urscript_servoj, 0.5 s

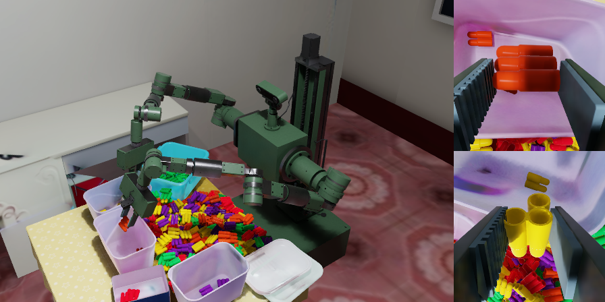R joints 25 90 4 -54 -78 -99 -55, 673 -107 203, 18 6 -98, -92 -35 -18, 28. L joints -32 94 36 -30 43 -78 145, 787 83 201, 36 -18 -91, 8 -97 23, 42. Torso joints 208. Base. Camera 1170 1266 1306, -46 -68 -56, -83 56 0
servoj([0.4394, 1.5679, 0.0638, -0.9492, -1.3586, -1.7268, -0.9520]) # right
rq_move(173) # right
servoj([-0.5671, 1.6440, 0.6281, -0.5165, 0.7471, -1.3610, 2.5301]) # left
rq_move(129) # left
set_torso([0.208])
set_base([0.000, 0.000, 0.0000])

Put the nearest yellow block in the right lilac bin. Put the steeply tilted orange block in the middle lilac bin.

servoj([0.4394, 1.5471, 0.0495, -0.9352, -1.3757, -1.7042, -0.8947]) # right
rq_move(214) # right
rq_move(170) # left
